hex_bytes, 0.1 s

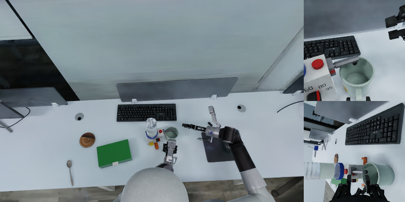R 186 1073 436, -82 42 39, 51 85 13, 29. L 94 1191 353, 15 55 82, 98 0 -17, 33. Camera 1252, -2 87 50, 100 2 0

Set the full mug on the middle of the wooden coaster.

8008008008008008009158038088188067FF7F992A
